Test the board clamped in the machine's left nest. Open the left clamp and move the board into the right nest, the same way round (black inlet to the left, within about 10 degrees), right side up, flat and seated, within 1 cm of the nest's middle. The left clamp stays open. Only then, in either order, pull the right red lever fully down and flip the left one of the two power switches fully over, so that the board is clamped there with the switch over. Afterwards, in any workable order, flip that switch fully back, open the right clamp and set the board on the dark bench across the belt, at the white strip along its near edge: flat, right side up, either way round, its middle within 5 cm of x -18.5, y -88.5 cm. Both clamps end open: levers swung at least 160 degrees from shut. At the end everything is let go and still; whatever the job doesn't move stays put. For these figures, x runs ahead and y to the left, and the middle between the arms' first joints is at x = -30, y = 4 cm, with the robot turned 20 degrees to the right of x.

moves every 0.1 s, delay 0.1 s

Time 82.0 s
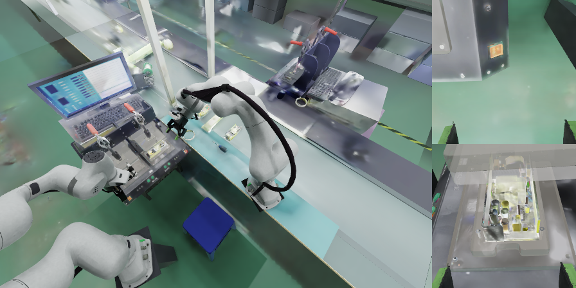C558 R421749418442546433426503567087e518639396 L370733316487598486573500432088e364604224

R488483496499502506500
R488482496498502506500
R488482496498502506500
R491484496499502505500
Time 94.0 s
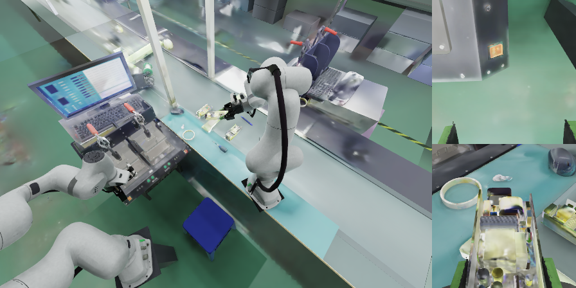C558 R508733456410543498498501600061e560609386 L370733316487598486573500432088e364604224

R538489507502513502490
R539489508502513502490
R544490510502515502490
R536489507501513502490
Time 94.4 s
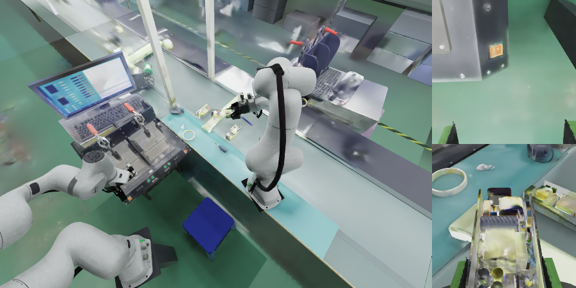C558 R518734459410544505506501600061e563609386 L370733316487598486573500432088e364604224

R537490507501513503490
R539491508501513502490
R543492510502514502490
R536493508502513502490
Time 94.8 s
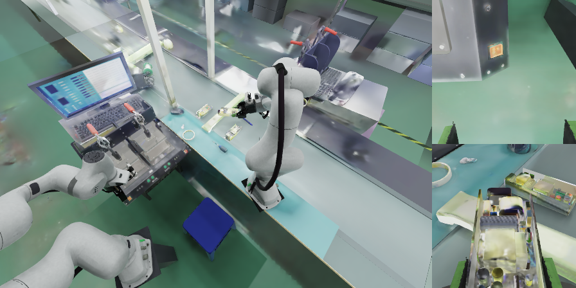C558 R531734462411543514516501599061e567609386 L370733316487598486573500432088e364604224

R537493509502513503490
R539495510501513502490
R544497512501514502490
R536497511501512502490
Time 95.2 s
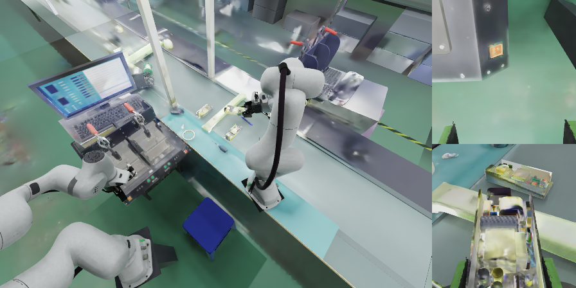C558 R542733465413543522524500597061e570609386 L370733316487598486573500432088e364604224

R538497513501513502490
R540498516501513502490
R545499519502514502490
R538498516502512502490
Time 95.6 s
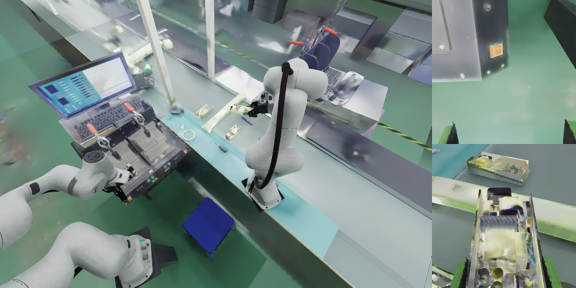C558 R551734467414543529532500595061e573609386 L370733316487598486573500432088e364604224

R540499516501512502490
R542500517501512502490
R547501519501513502490
R539500516501511502490
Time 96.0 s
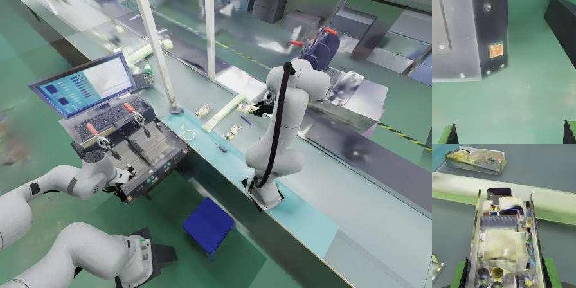C558 R562735470417543536540500592061e576611387 L370733316487598486573500432088e364604224

R541501516501511502490
R543502516501512502490e516508506
R548503518501513502490e517510506
R540501515501511502490
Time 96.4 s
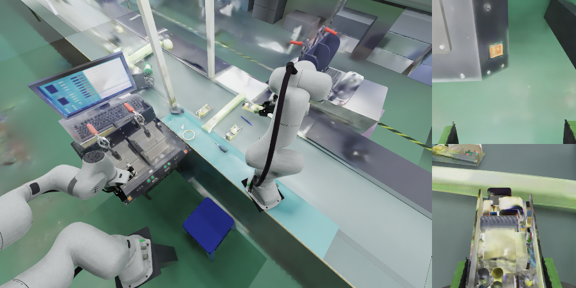C558 R575737474421543543548499588061e581614390 L370733316487598486573500432088e364604224

R541503515501511502490
R541505515501511503490
R546507516501511502490
R538505514501510502490
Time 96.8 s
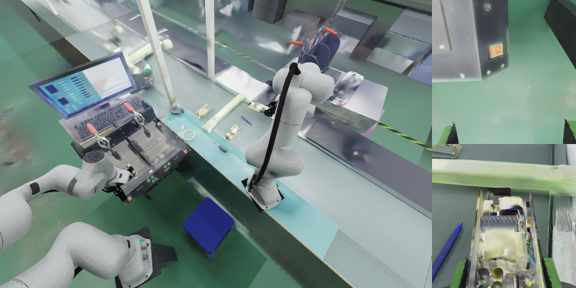C558 R585739476423542548553499585061e585617391 L370733316487598486573500432088e364604224

R541507513501510502490
R543509512501509502490
R548511512501510502490
R541508511500508502490
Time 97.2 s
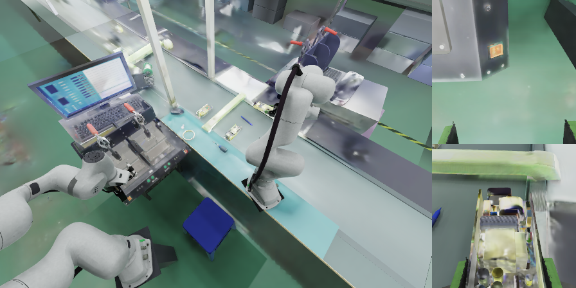C558 R595742478426541553558499582061e589621394 L370733316487598486573500432088e364604224

R543510510500508502490
R544512510500508502490
R548513511500509502490
R540510510500508502490
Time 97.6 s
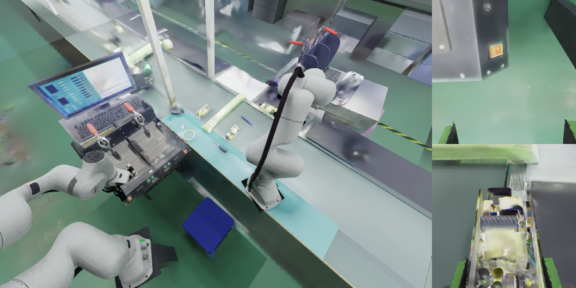C558 R606747479428541556561499579061e594627397 L370733316487598486573500432088e364604224

R538509510500508502490
R535507510500508502490
R533505510500507502490
R527502509500507501490
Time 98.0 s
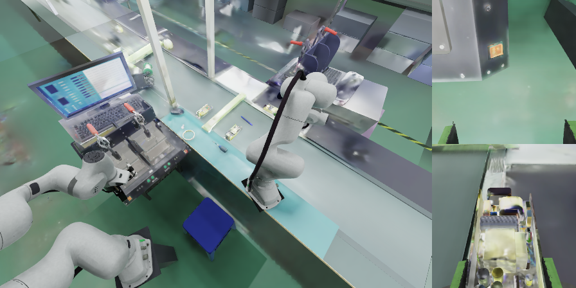C558 R616752480430541559564499577061e599633399 L370733316487598486573500432088e364604224

R520503508500506501490
R514504507500505501490
R510504506500505501490
R509504506501504501490
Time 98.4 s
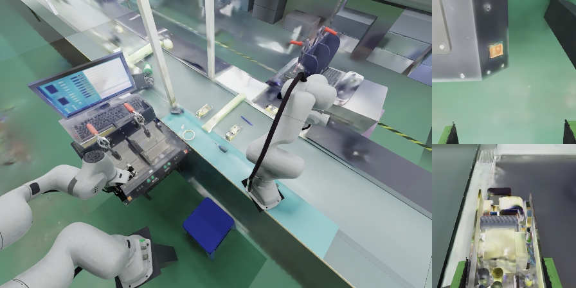C558 R619755480431541559565500576061e601636400 L370733316487598486573500432088e364604224

R509504506501504501490
R509503506501504501490
R509503506501504501490
R510506506501505500490
